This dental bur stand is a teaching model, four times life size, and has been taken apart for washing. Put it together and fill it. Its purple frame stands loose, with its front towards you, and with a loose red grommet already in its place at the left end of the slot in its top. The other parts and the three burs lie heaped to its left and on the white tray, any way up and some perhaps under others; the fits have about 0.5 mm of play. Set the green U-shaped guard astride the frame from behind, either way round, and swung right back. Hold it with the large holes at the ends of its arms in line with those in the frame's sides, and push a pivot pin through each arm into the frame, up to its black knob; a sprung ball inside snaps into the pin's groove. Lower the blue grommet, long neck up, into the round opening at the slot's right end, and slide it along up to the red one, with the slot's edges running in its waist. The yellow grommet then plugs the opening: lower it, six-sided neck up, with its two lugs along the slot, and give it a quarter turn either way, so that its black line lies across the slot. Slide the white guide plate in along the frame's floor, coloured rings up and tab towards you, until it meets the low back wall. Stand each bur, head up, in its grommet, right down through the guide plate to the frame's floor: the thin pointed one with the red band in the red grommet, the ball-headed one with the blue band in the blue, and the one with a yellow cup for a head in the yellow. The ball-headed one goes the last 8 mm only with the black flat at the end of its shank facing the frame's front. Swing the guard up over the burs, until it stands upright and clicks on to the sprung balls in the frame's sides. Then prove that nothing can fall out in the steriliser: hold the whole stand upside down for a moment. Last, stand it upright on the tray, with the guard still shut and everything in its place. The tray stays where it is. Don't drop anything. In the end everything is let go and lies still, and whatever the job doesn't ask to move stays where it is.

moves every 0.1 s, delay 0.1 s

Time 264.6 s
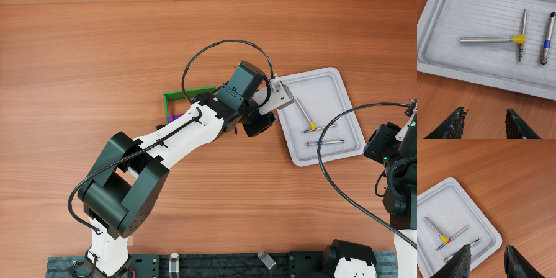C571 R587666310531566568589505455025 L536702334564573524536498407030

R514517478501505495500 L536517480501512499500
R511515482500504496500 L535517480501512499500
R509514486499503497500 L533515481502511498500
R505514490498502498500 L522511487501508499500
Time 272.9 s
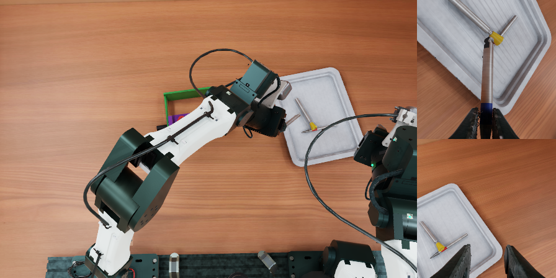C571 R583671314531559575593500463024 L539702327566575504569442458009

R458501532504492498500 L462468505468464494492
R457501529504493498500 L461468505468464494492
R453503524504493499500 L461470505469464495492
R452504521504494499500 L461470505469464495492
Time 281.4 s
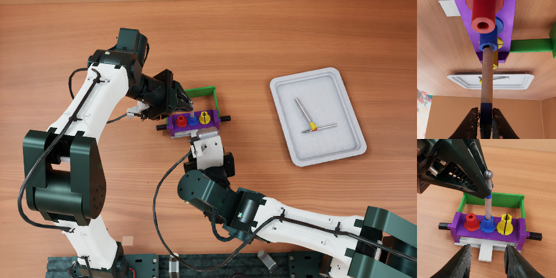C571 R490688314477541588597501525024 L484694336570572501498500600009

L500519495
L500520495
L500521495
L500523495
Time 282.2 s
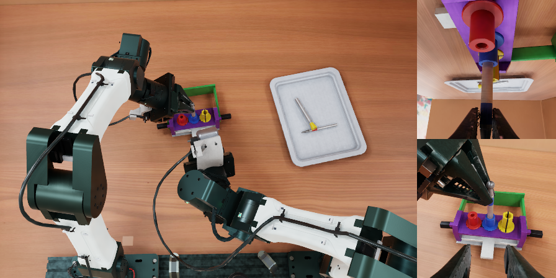C571 R490688314477541588597501525024 L485698336570572503498498600009

L499524495
L499522495
L499518494
L499516494
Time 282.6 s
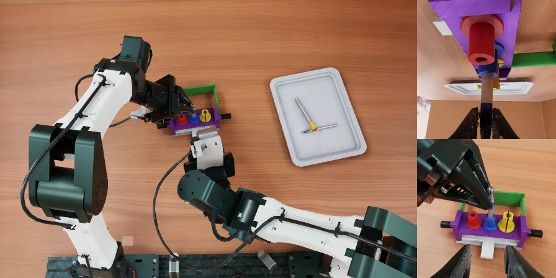C571 R490688314477541588597501525024 L485700336570572503498498600009

L499516494
L499516494
L499513494
L499508495
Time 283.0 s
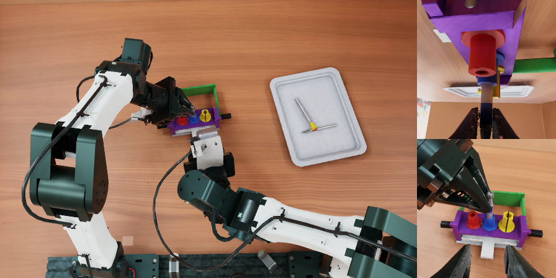C571 R490688314477541588597501525024 L484703336569572502498499600009

L500504495
L500504496
L500503496
L500502497
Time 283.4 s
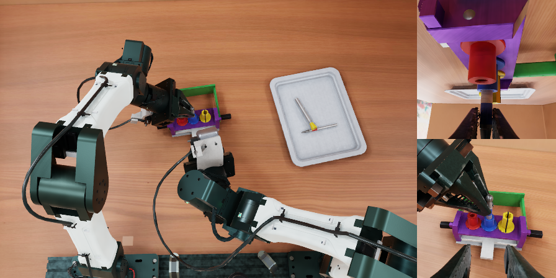C571 R490688314477541588597501525024 L484704336569572502499499600009

L500501498
L500501498
hold
L500501499500500499519
L500501499500500499519
L500500499499500500514
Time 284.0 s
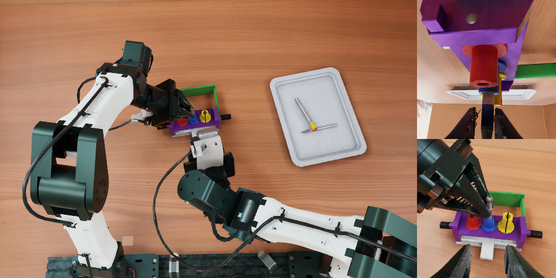C571 R490688314477541588597501525024 L484705335569572501499500600019

L501495504
L497490506
L493486506503500499500
L491482508504500500500
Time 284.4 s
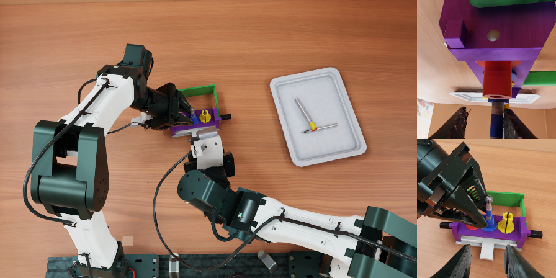C571 R490688314477541588597501525024 L484706333569573498499503600026

L489479509504500500500
L482471510505500499500
L476465511506500499500
L484466511511506502500
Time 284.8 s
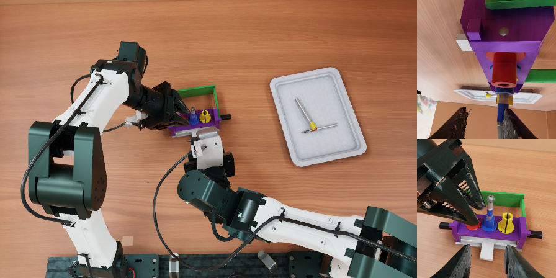C571 R490688314477541588597501525024 L480703332568573495499507600026

L496468512517513506500
L503470511521522512500
L505471509524529517500
L505475511526534519500
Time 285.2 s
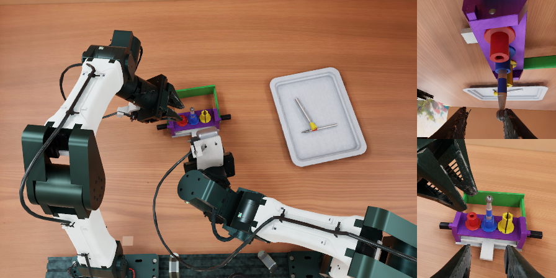C571 R490688314477541588597501525024 L479695332563578492513500599026

L502482511526536521500
L500489511524537521500
L499494510522538522500
L499496510521538522500
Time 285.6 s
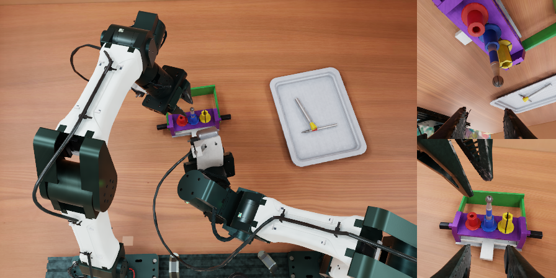C571 R490688314477541588597501525024 L482689333544589490549486586026

L499497511520539522500
L498498511518538521500
L498500512517538520500
L497502512515534518500
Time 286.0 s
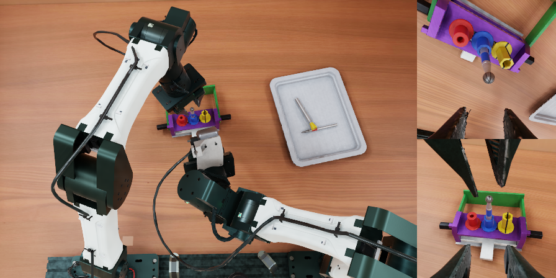C571 R490688314477541588597501525024 L485690333522597491581487557026

L497502512514530517500
L496500512511523513500
L495498511509518511500
L495496511507511507500
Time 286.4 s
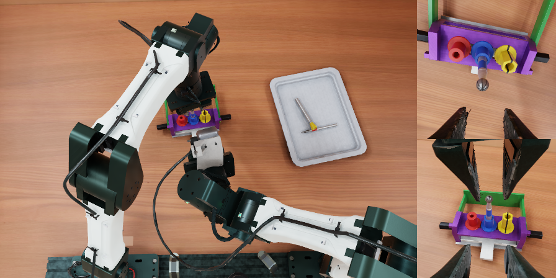C571 R490688314477541588597501525024 L486692333506600495595496530026

L496494511506506505500
L497493510506503503500
L498493510505502502500
L499493508505501501500
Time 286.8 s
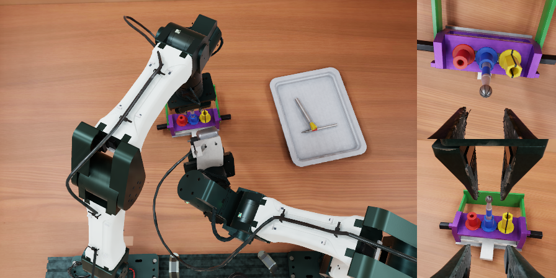C571 R490688314477541588597501525024 L486693334501600496597500524026

L499493508505501501500
L500494507504501501500
L501494506503500500500
L501496504
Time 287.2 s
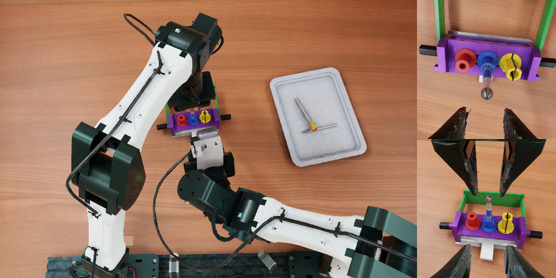C571 R490688314477541588597501525024 L485692335500600499597500523026

hold
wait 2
L499505501
L497509502
L497510502
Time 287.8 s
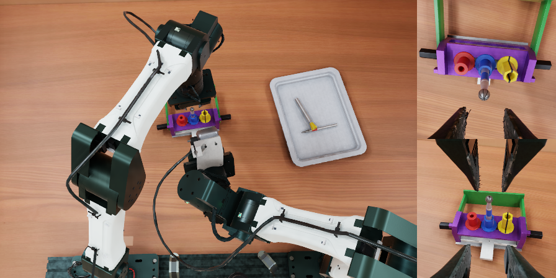C571 R490688314477541588597501525024 L486691336501600501597499523026

L496513498
L496516496
L495519495497500501500
L495519494496499501500
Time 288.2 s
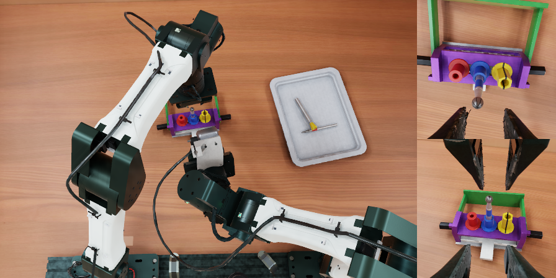C571 R490688314477541588597501525024 L486692338502600503597498522026

L494518494496499501500
L494517495497499501500
L494515495496499501500
L494512494496499501500
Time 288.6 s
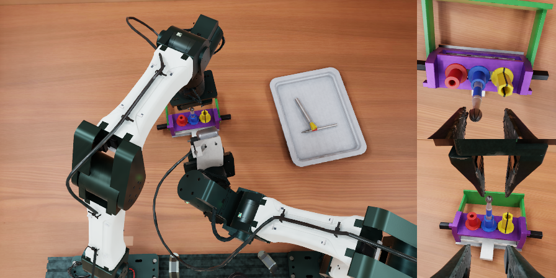C571 R490688314477541588597501525024 L486696338502600503597498522026

L494510494496499501500
L494510494496499501500
L494510494497499501500
L494510494496499501500
L495507496
